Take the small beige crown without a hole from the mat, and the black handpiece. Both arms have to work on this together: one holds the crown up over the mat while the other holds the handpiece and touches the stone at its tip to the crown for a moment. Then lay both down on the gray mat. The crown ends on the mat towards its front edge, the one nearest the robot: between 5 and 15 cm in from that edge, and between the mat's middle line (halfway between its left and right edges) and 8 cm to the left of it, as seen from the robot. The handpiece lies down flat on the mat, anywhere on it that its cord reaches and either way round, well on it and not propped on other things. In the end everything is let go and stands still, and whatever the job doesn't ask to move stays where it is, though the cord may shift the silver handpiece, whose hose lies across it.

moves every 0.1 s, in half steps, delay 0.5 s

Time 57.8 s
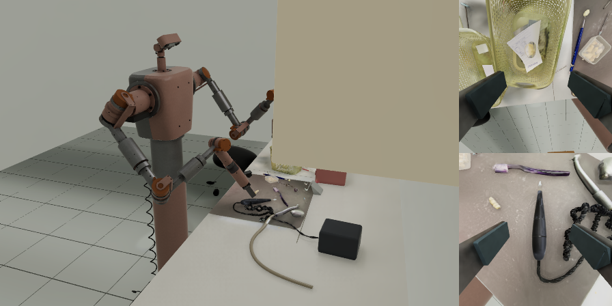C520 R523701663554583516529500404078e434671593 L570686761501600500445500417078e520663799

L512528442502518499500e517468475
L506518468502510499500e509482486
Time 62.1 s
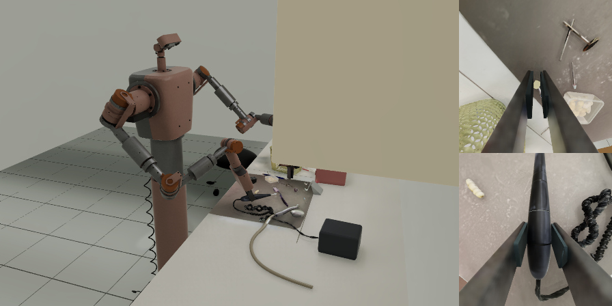C520 R525708663540591512530500405028e440669599 L578711728499600501419500442008e530650792

R507490502e506500511 L502486499
R502496503e500504510 L502494499
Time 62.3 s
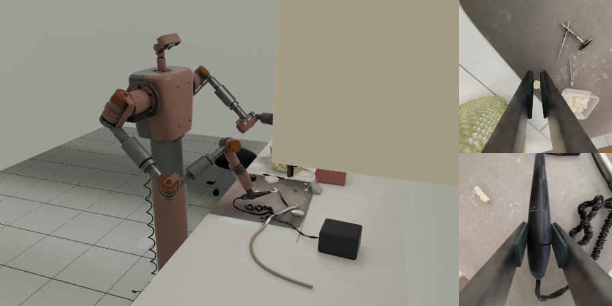C520 R525706663543589513530500404028e440669599 L578709728499600501419500442008e531649792

hold
hold
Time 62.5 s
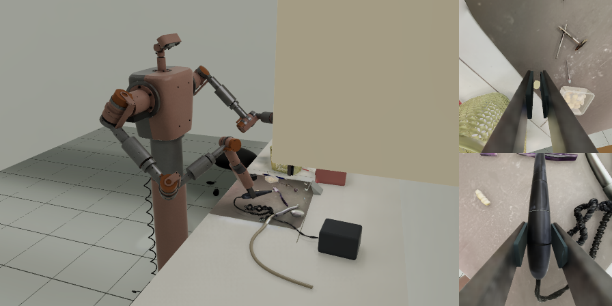C520 R527705663543589513529500404028e441668599 L578706728499600501419500442008e531648792

hold
hold
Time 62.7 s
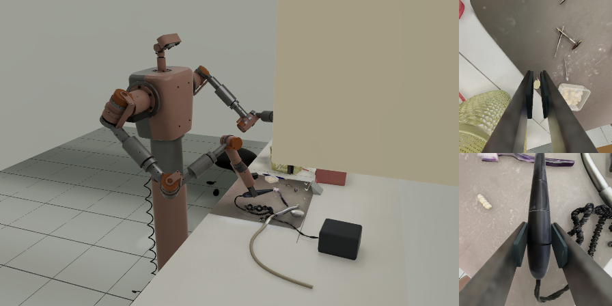C520 R528703663543589513529500404028e442668599 L578705728500600501419500442008e532648792

hold
L500500497499498498493e498502501
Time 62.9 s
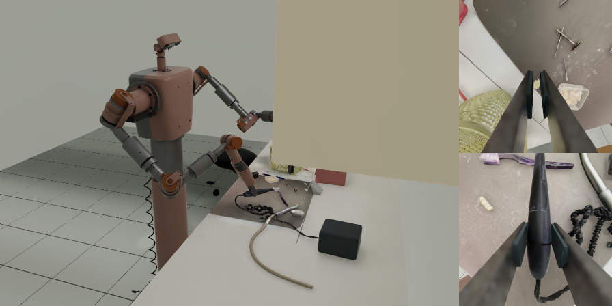C520 R527704663543589513529500404028e442668600 L578705728500600501419500442008e532648792

L499502488498492497493e496504498
L495504476496486498493e492506493
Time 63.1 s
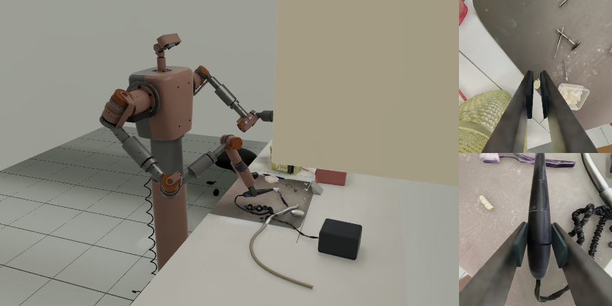C520 R527704663543589513529500404028e442668600 L578705728500600501419500442008e532648792

L492506466492480499493e490510490
L489506456488474497493e488514487
L488506447488468497493e485516486
L485506439485464496493e483516480
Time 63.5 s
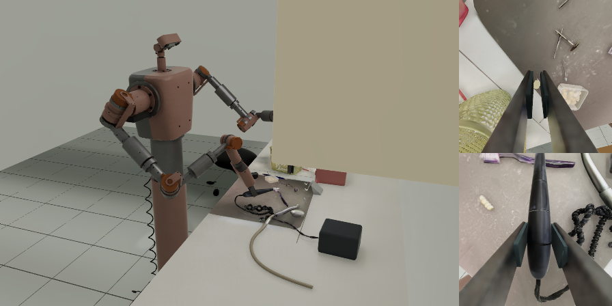C520 R527704663543589513529500404028e442668600 L578704727500600500420500439008e532648792

L483504433482462499493e480518480
L480502430480460500493e479518478
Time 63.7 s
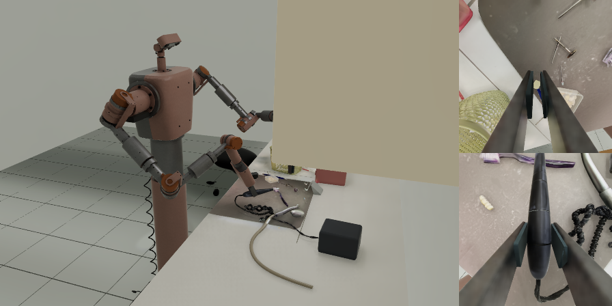C520 R527704663543589513529500404028e442668600 L578704723502600497425499434008e531648791

L480498425478456501494e478518477
L478496424478456504494e477518475
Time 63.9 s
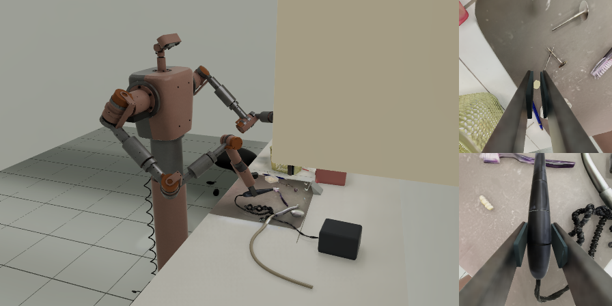C520 R527704663543589513529500404028e442668600 L577705718503600493434497425008e530650790

L476494423478456507494e477516475
L475492426476458508494e476518478
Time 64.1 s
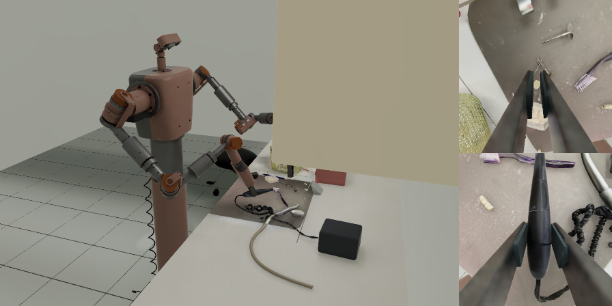C520 R527704663543589513529500404028e442668600 L575705712506599487446492416008e528651788

L476490431476460508494e475518479
L478486434477460509494e477516479
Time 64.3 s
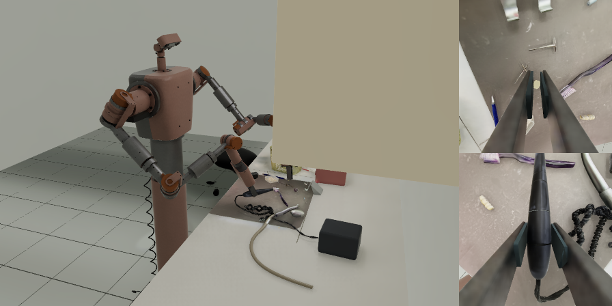C520 R527704663543589513529500404028e442668600 L574705704508598481461486409008e526653786

L479484438480464510494e479512481
L480486445480470510494e480512483
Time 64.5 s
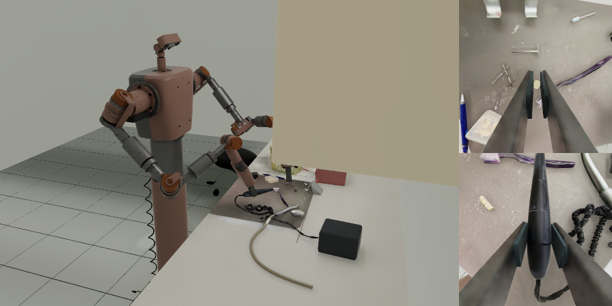C520 R527704663543589513529500404028e442668600 L571704696510596475477477405008e523655783

L481486454482474509494e482512486
L485488464486478508494e484508489
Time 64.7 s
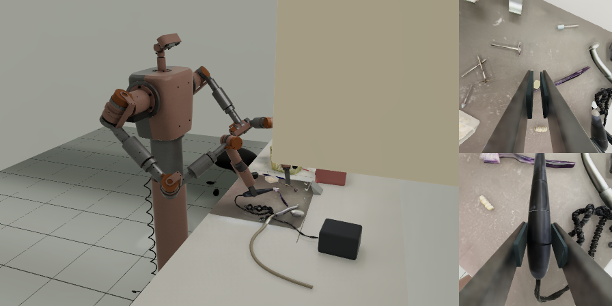C520 R527704663543589513529500404028e442668600 L569703689511594468493469405008e521657781

L490490473490484507494e490504490
L492494483494492505494e494502495
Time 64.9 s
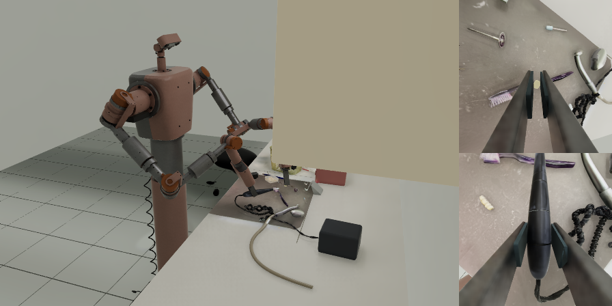C520 R527704663543589513529500404028e442668600 L567702683513592463507462408008e519658779

L497498492e497502500
hold
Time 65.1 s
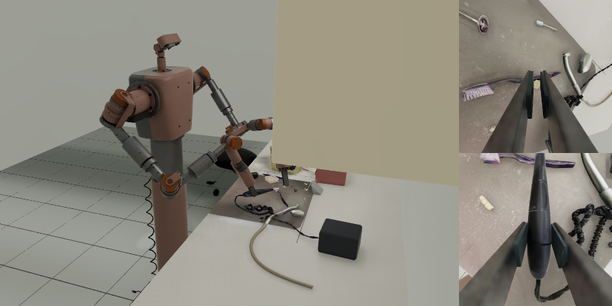C520 R527704663543589513529500404028e442668600 L565701678514590458518456412008e517659778

hold
hold
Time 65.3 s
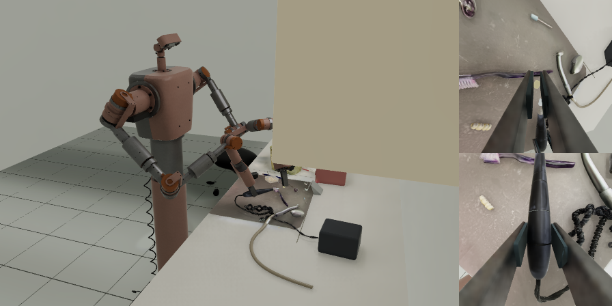C520 R527704663543589513529500404028e442668600 L564699675514588455524453415008e516660777

hold
R506496501
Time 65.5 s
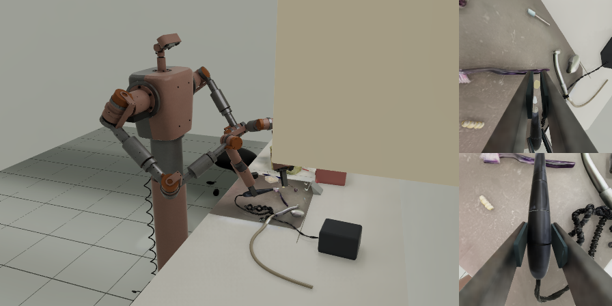C520 R527704663543589513529500404028e442668600 L564699675514588455525453416008e516660777

R511492504
R514492505
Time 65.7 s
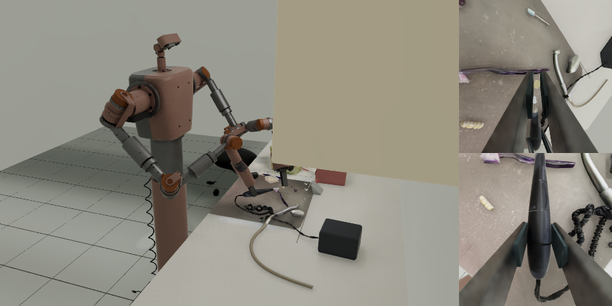C520 R527704663543589513529500404028e442668600 L564699674514588455525452416008e516660777

R514492505
R512494503
R510496503
R510498503
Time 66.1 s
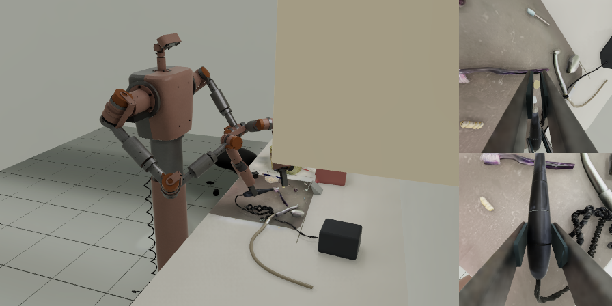C520 R528703664543589513529500404028e443668601 L564699674514588454526452416007e516660777

R510498503e502504516
R510500503e503506518
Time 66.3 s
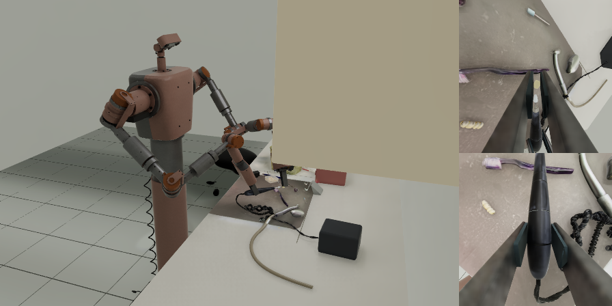C520 R530702664543589513529500404028e444667601 L564699674514588454526452416007e516660777

R508500504
R504500502
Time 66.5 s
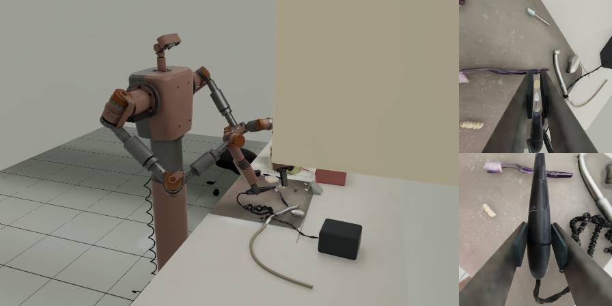C520 R531701664543589513529500404028e445667602 L564699674514588454526452416007e516660777

hold
hold
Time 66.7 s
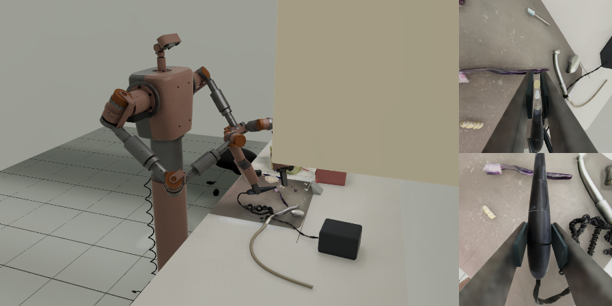C520 R532701665543589513529500404028e445667603 L564699674514588454526452416007e516660777

hold
hold
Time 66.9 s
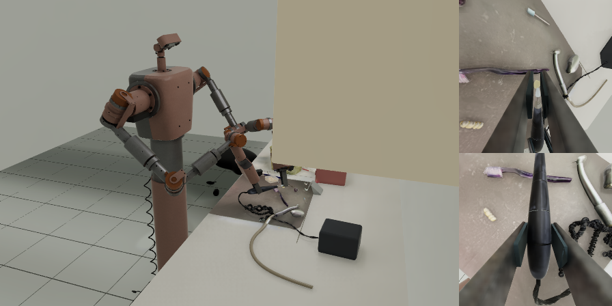C520 R533701665543589513529500404028e445667604 L564699674514588454526452416007e516660777

hold
hold
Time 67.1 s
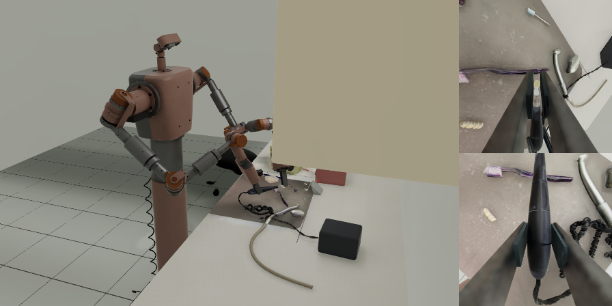C520 R533701665543589513529500404028e445667604 L564699674514588454526452416007e516660777

hold
R500502500
R499504496
R499506496
R499506496
R499504496
R499502498
hold
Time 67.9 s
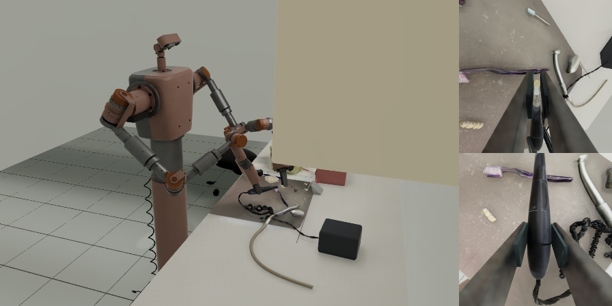C520 R533701665543589513529500404028e445667604 L564699674514588454526452416007e516660777

hold
hold
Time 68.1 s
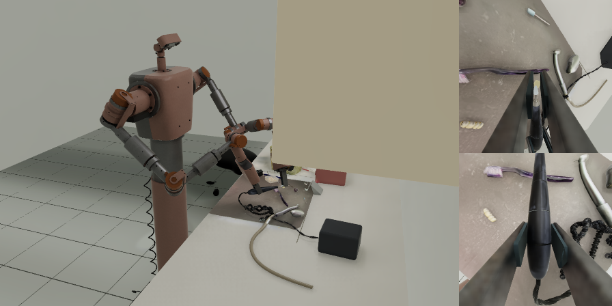C520 R533702665543589514530500404028e445667604 L564699674514588455526452416007e516660777

hold
hold
